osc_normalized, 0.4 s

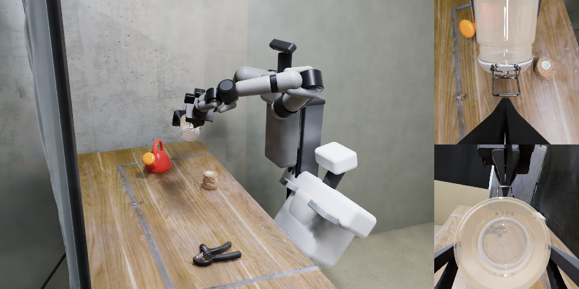R 418 -5 295, 17 98 6, 97 -18 19, 79. L 436 124 325, 2 -65 -76, -96 19 -19, 0. Camera 942 1686 845, -34 -88 -34, -93 36 0

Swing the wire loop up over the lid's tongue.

[0.000, 0.000, 0.000, 0.000, 0.000, 0.000, 0.14, -0.003, 0.008, 0.017, 0.094, -0.008, 0.014, 1.00]
